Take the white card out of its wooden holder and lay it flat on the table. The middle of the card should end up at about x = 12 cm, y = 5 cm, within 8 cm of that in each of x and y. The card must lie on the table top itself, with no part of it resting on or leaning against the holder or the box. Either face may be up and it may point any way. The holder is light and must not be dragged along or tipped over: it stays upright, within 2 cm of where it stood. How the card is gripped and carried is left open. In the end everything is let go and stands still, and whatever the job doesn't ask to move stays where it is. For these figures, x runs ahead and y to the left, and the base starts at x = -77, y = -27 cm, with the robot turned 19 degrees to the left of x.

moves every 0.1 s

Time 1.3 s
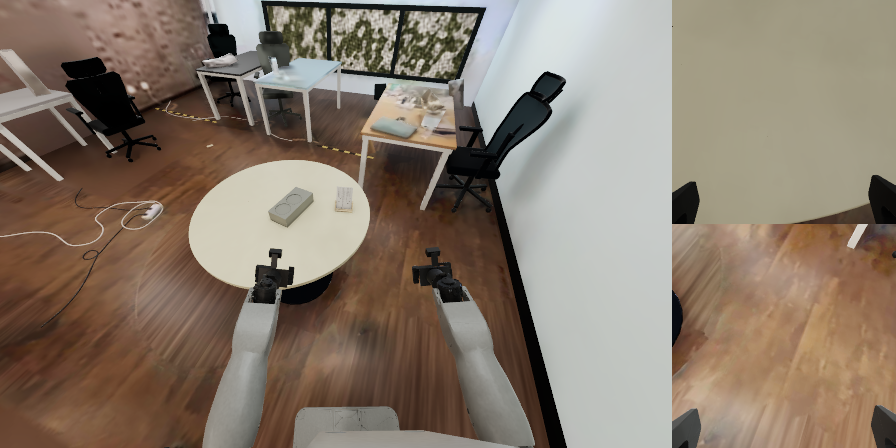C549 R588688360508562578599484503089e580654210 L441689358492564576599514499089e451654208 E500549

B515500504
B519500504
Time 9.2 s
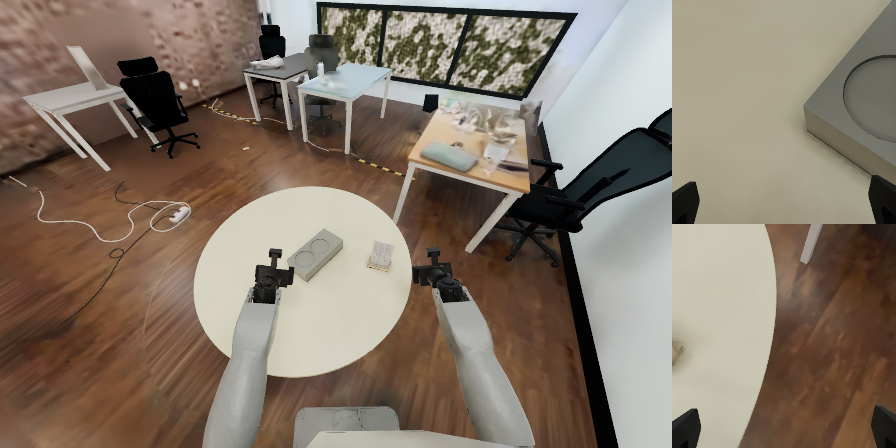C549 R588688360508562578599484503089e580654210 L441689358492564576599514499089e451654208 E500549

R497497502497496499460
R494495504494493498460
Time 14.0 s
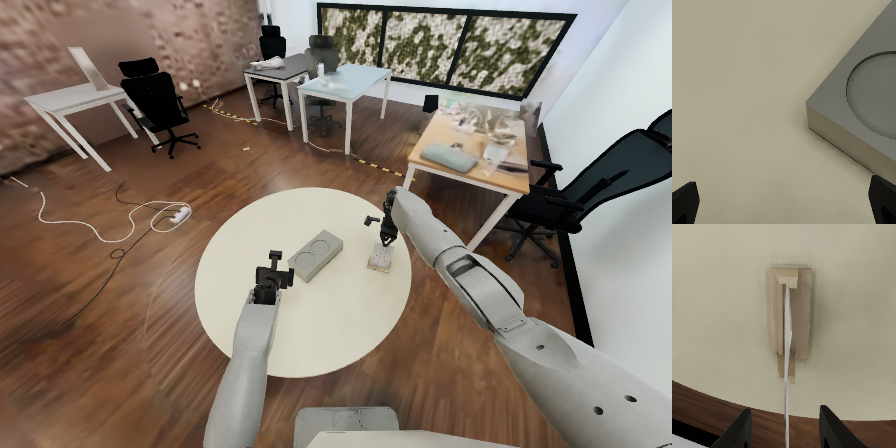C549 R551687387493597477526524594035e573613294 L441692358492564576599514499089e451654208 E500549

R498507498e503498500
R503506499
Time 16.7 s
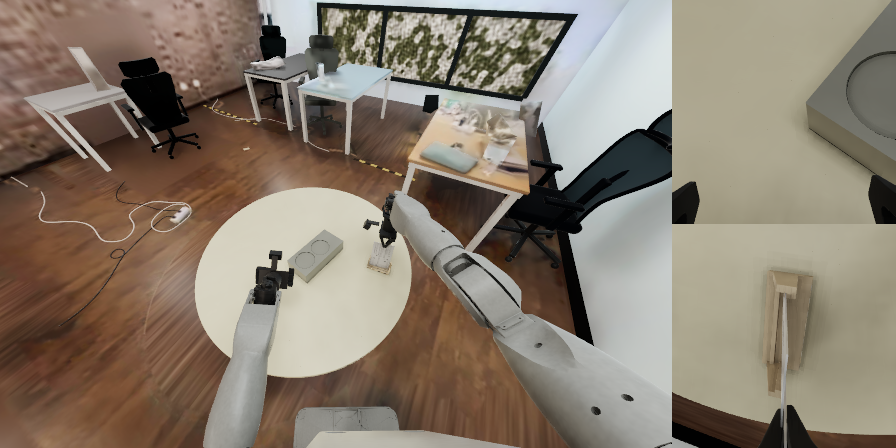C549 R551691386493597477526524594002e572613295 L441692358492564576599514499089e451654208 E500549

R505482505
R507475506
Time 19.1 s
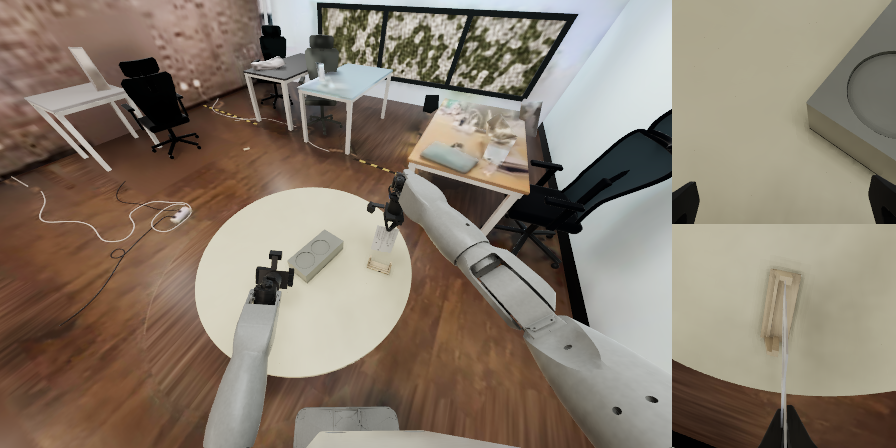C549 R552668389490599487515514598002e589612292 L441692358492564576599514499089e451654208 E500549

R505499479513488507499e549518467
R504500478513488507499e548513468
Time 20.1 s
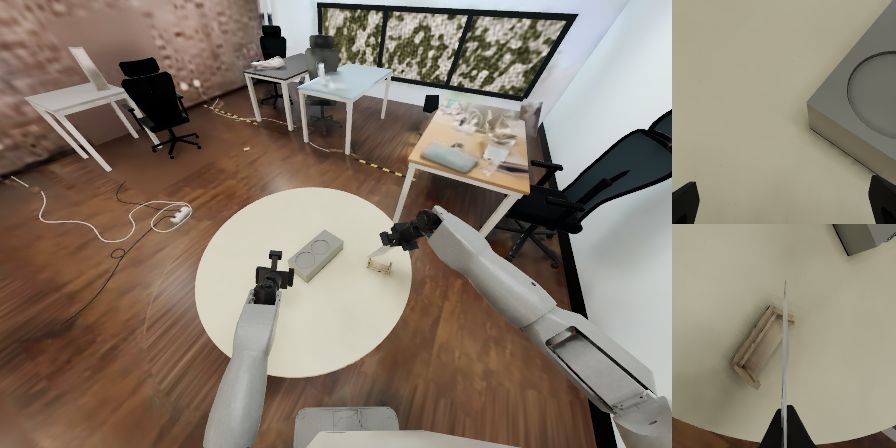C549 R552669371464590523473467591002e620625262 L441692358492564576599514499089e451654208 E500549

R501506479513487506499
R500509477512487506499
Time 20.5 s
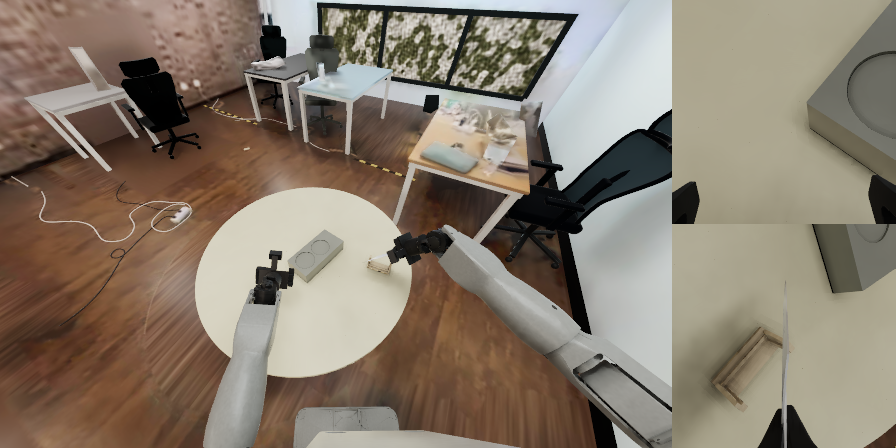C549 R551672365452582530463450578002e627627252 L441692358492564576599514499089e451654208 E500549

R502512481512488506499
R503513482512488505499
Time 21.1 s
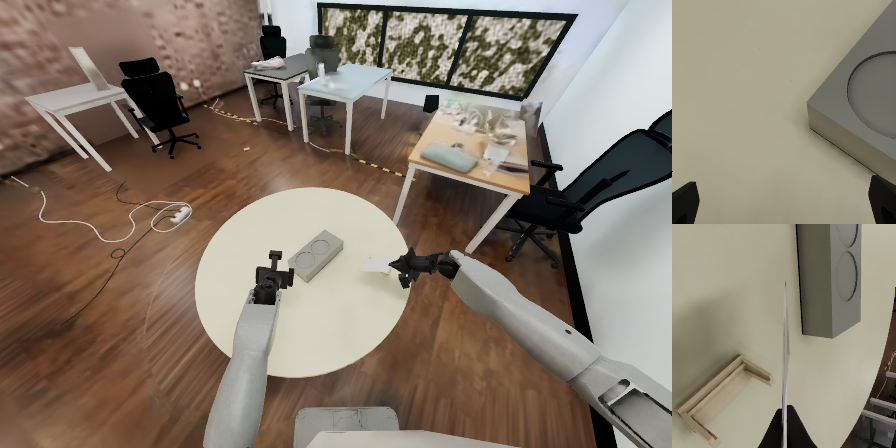C549 R550679357432564536455425549002e634627240 L441692358492564576599514499089e451654208 E500549

R502523486512488506499
R501523488512488505499
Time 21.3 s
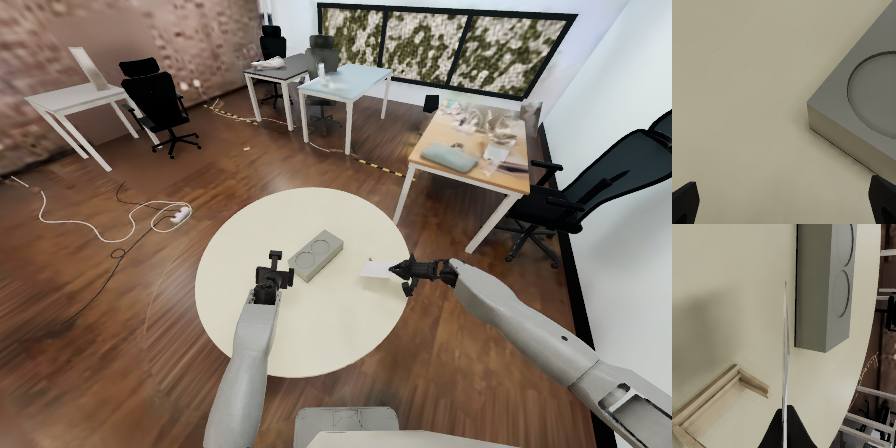C549 R551684354425556535455418535002e634627238 L441692358492564576599514499089e451654208 E500549

R501524490512488505499
R500524492512487506499
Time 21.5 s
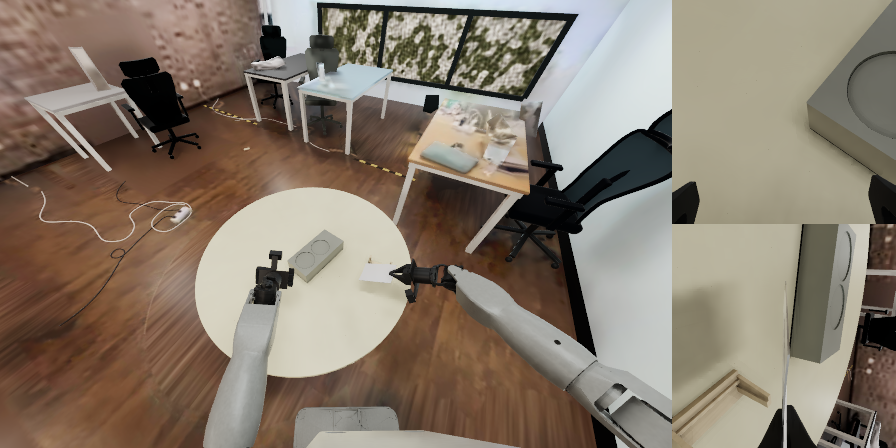C549 R552689352420550533456413522002e633628238 L441692358492564576599514499089e451654208 E500549

R498528493507492505499e494499511
R498529496502497502499e495498512
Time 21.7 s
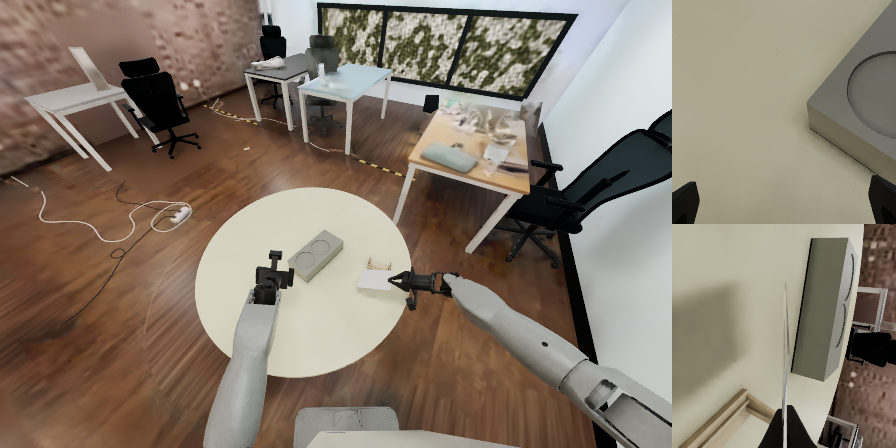C549 R551697348417546530457411518002e632629239 L441692358492564576599514499089e451654208 E500549

R500519502502499500499
R501510506
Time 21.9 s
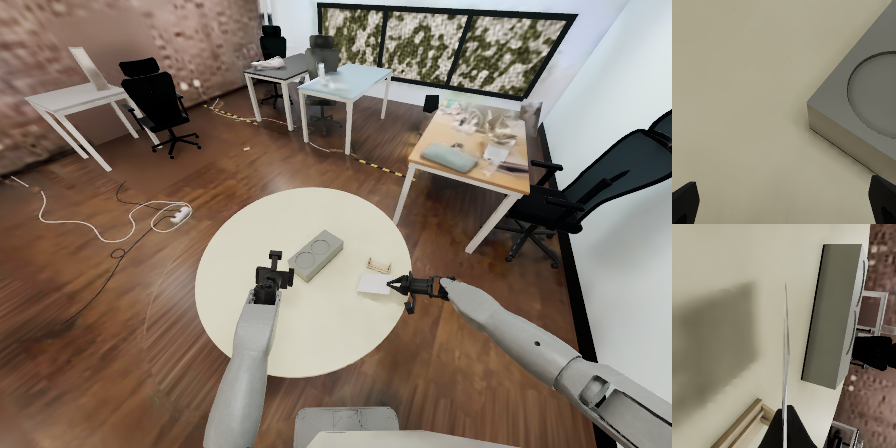C549 R551701348416546530457411517002e631629240 L441692358492564576599514499089e451654208 E500549

R499505505502499501499
R497506502e499496509
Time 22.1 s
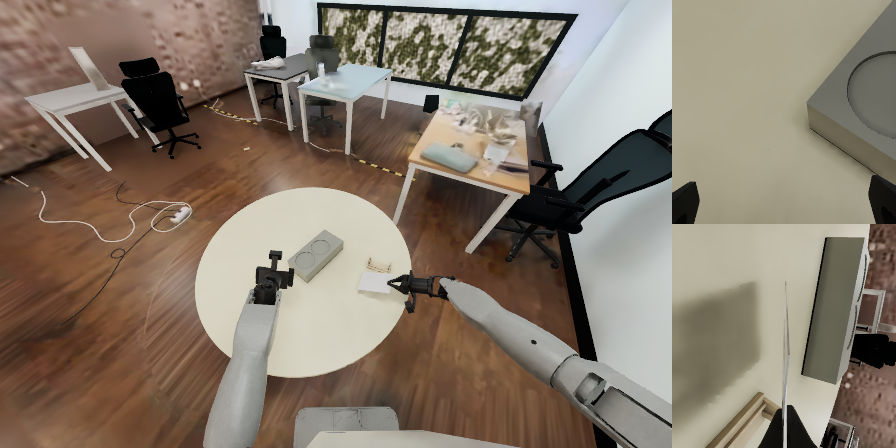C549 R551703349416545530457411515002e630629242 L441692358492564576599514499089e451654208 E500549

R496508500e500495510
R499505503
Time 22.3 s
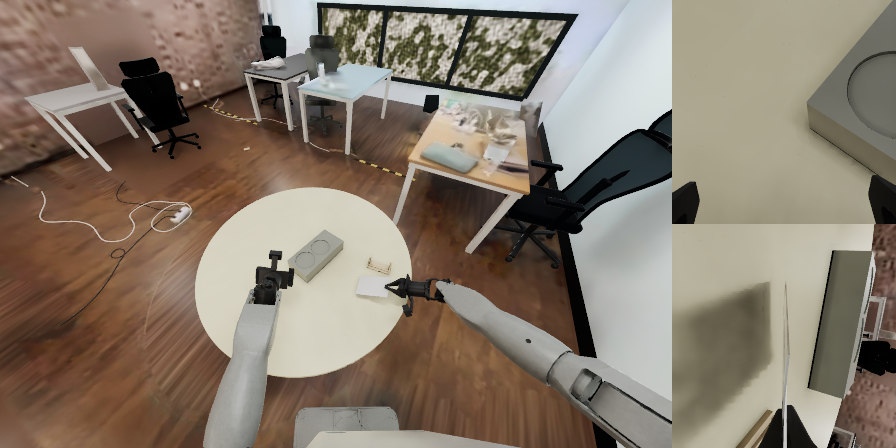C549 R550706347416546528457411515002e630629243 L441692358492564576599514499089e451654208 E500549

R502500506
R501501505
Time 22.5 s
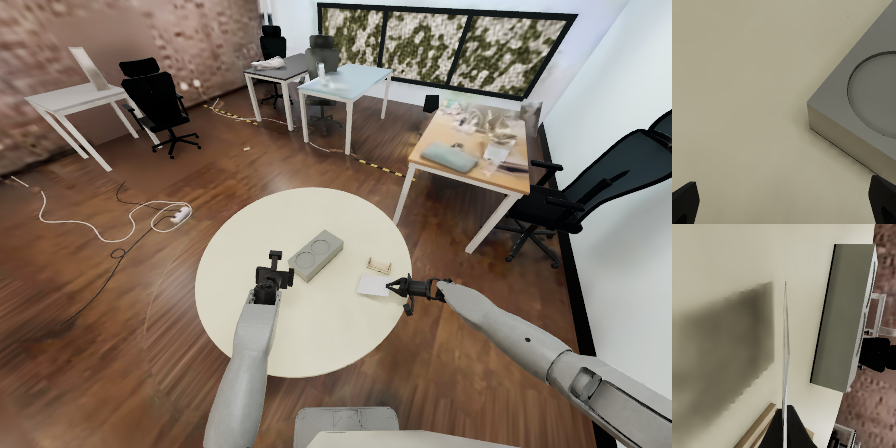C549 R551707349416545529457411515002e630629244 L441692358492564576599514499089e451654208 E500549

R498504502
R497505502e499496507
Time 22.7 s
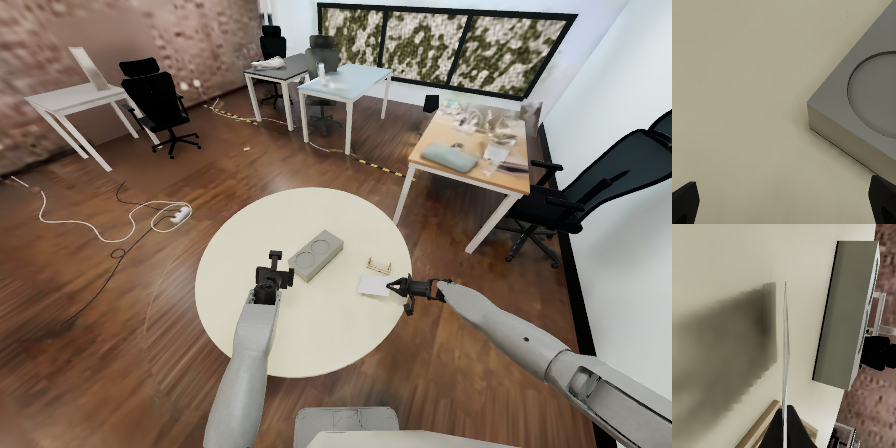C549 R551708349416545530457411515002e629629244 L441692358492564576599514499089e451654208 E500549

R496502502e501494508
R498497503
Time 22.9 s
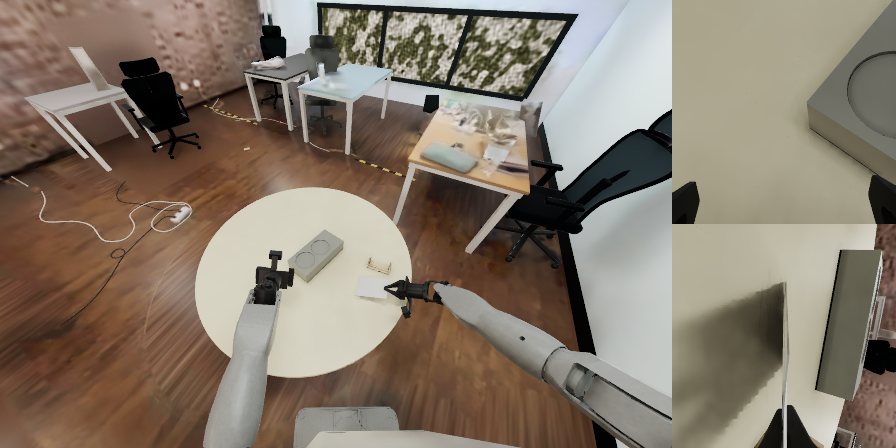C549 R549710348415545528458411515002e629628246 L441692358492564576599514499089e451654208 E500549

R501494505
R502495504
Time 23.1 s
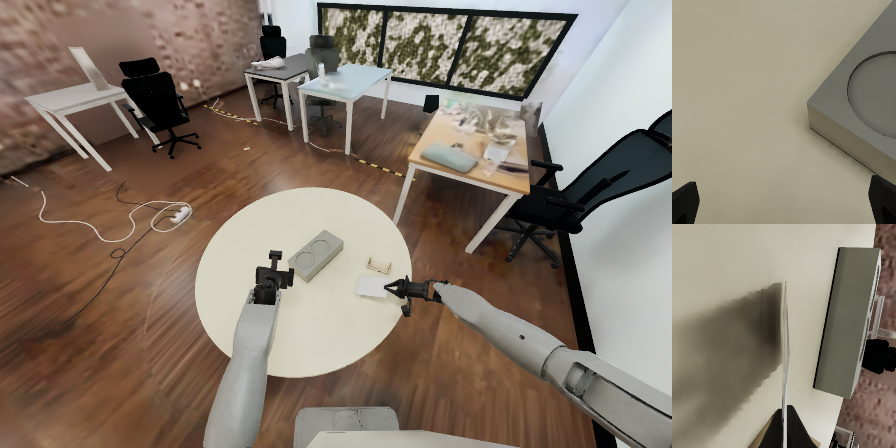C549 R549709348415545529458411515002e629628246 L441692358492564576599514499089e451654208 E500549

R502496502
R502496502
R502496502
R501496502
R501496502
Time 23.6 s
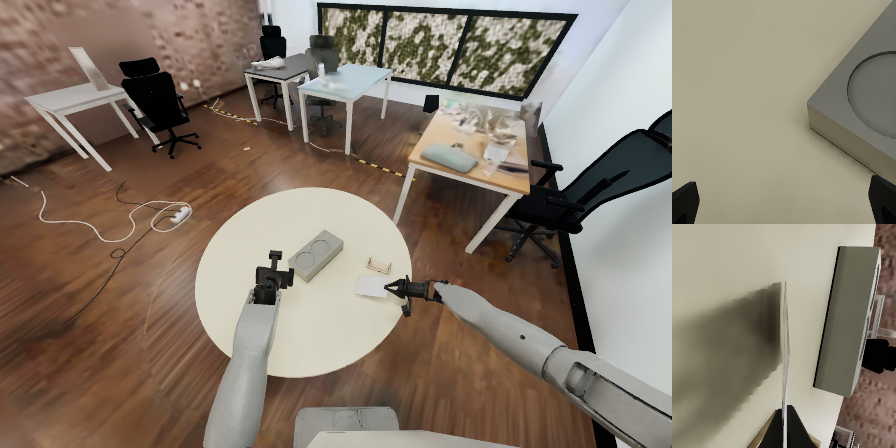C549 R550709348415545529458411515002e629628246 L441692358492564576599514499089e451654208 E500549

R501497502
R501498501
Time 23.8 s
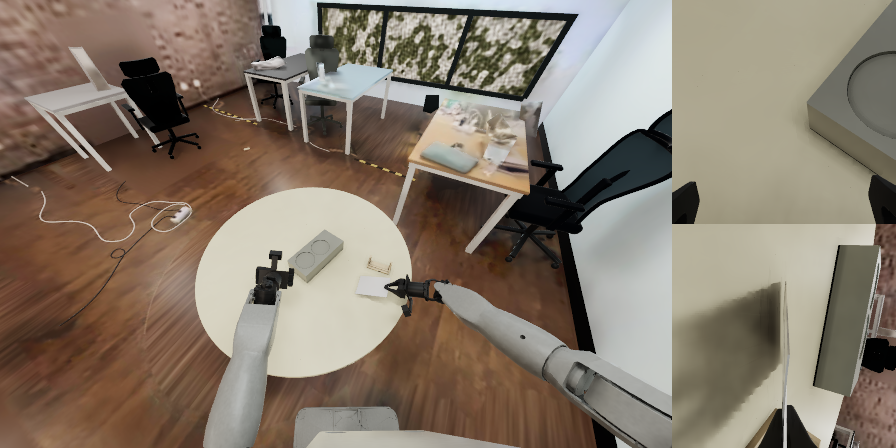C549 R550709349416545529458411515002e629628246 L441692358492564576599514499089e451654208 E500549

R500497501
R500498500
R500498500
R500497500
R500497501
R500498501
R500498500
R499497500
R499498500500500500540
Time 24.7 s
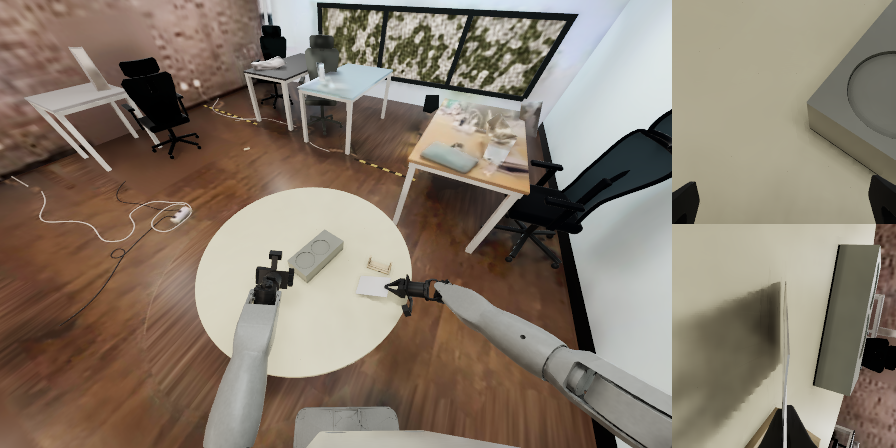C549 R550709349416545529458411515006e629628246 L441692358492564576599514499089e451654208 E500549

R500498500500500500540
R500498500500500500540
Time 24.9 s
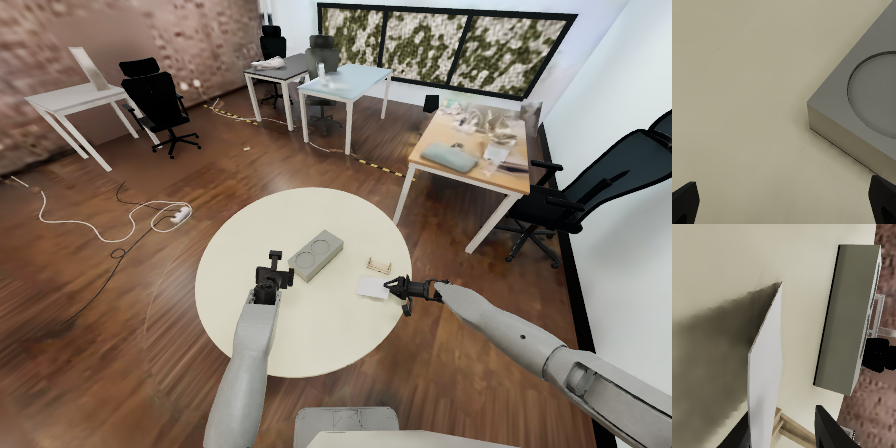C549 R550709349416545529458411515037e629628246 L441692358492564576599514499089e451654208 E500549

R500498500500500500540
R500498500500500500540
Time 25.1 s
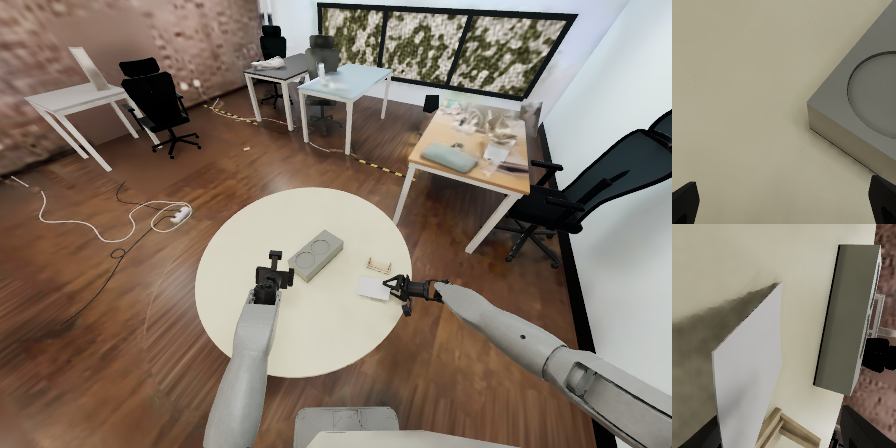C549 R550709349416545529458411515065e629628246 L441692358492564576599514499089e451654208 E500549

R500498501500500500528
R500498501500500500511
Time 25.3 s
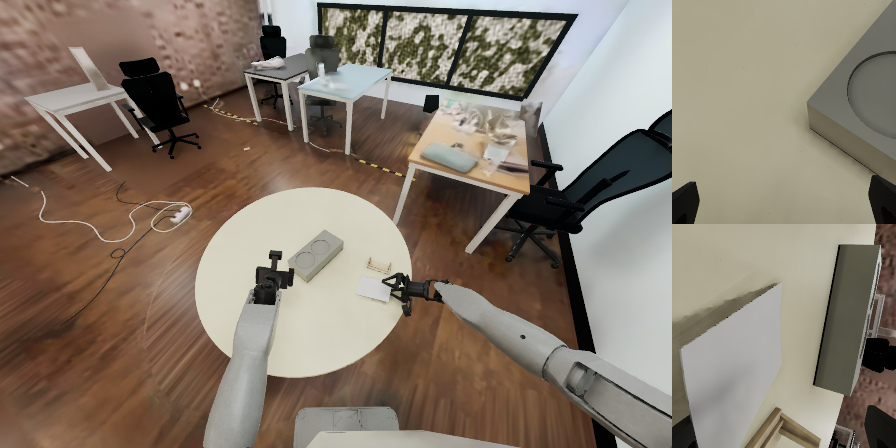C549 R550709349416545529458411515082e629628246 L441692358492564576599514499089e451654208 E500549

R499497500
R499497500
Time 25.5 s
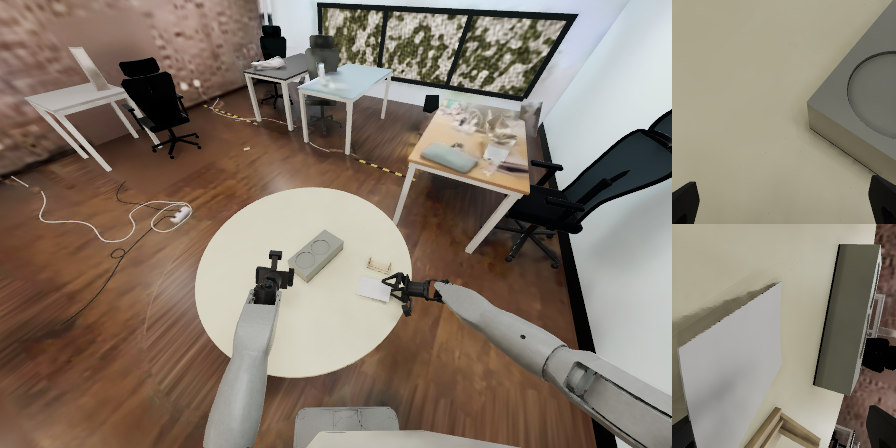C549 R550709349416545529457411515084e629628246 L441692358492564576599514499089e451654208 E500549

R499498500
R500498500
R504498498
R508498497
R515498494
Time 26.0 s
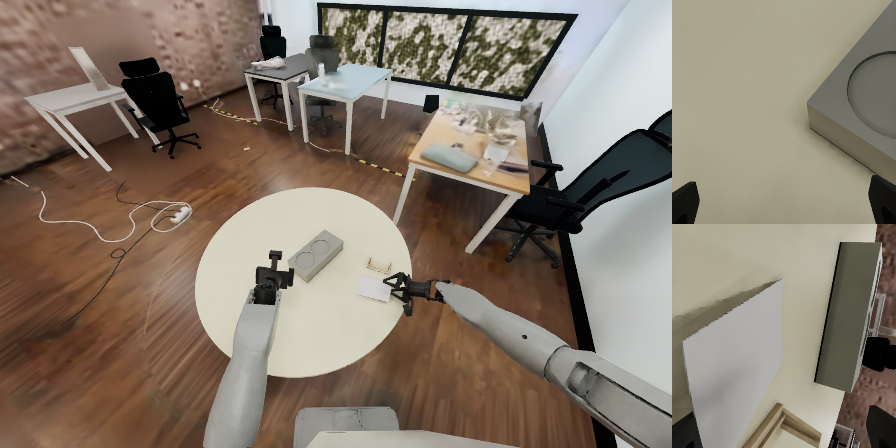C549 R552709349416545530457411515084e630627246 L441692358492564576599514499089e451654208 E500549

R519497493
R524496490
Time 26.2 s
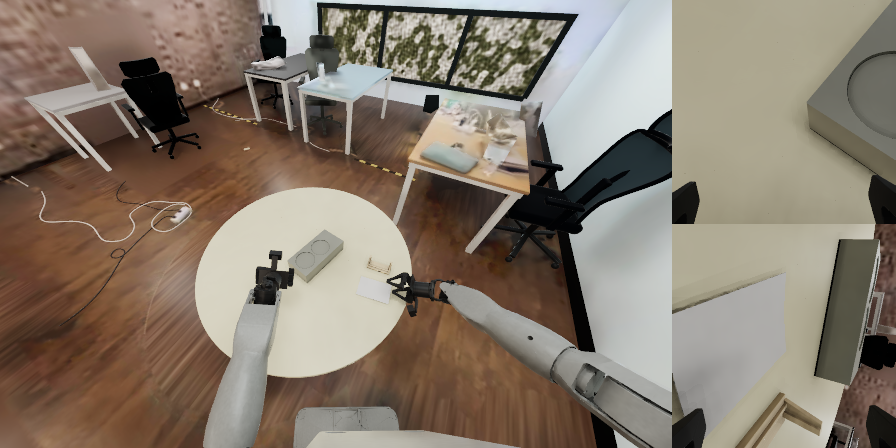C549 R556708348416545530458411515084e633626245 L441692358492564576599514499089e451654208 E500549

R527494488e521483494
R527484488e526477493
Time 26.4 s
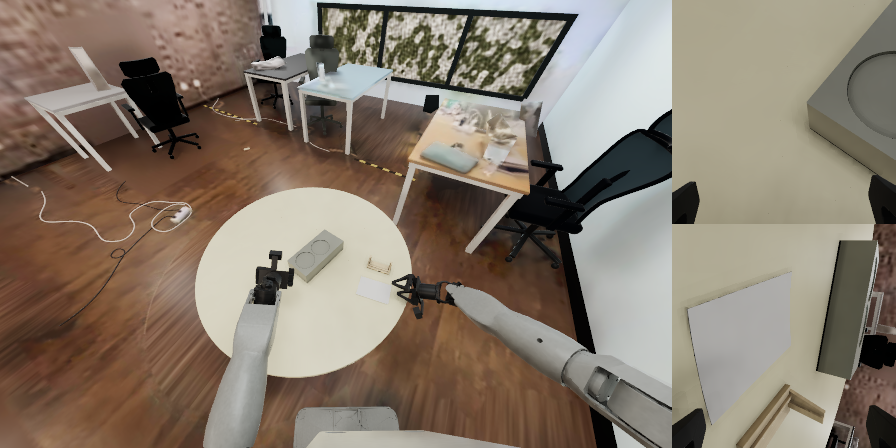C549 R561707345416545529458411515084e636623243 L441692358492564576599514499089e451654208 E500549

R527476490
R523462495
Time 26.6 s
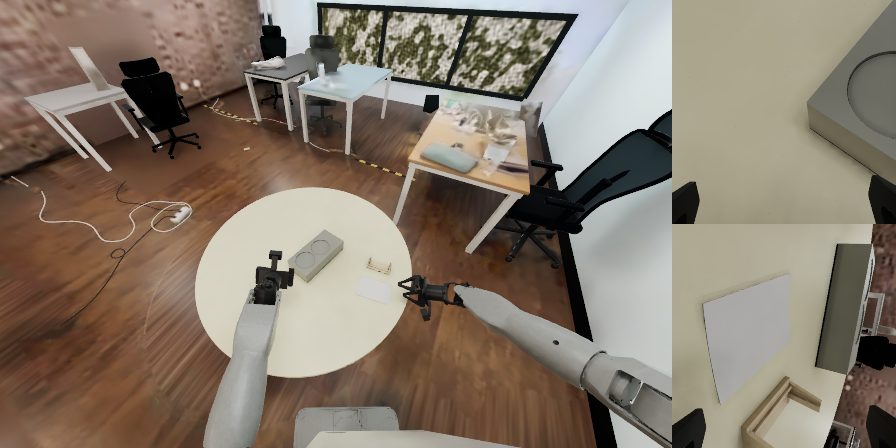C549 R565702344416545530458411515084e642619241 L441692358492564576599514499089e451654208 E500549

R519457495
R510472495
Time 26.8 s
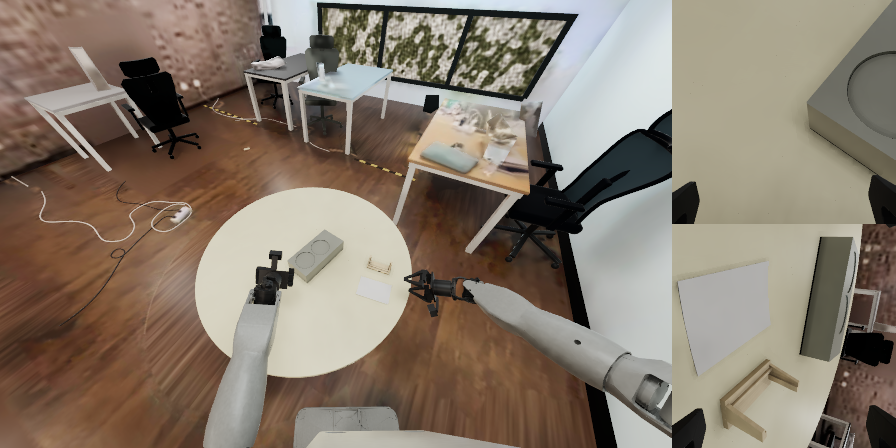C549 R569693344416544531458410514084e646615240 L441692358492564576599514499089e451654208 E500549

R504491494
R498502495
